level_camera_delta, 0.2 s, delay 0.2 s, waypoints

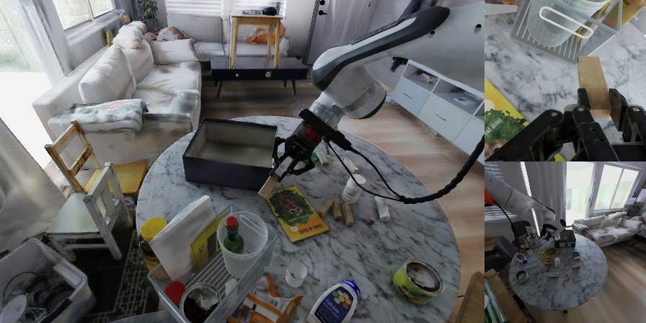R 115 429 475, -58 67 -46, -81 -40 43, 25. Camera 591, 3 63 78, 100 -5 0

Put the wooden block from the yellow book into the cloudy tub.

R480430410560453498475
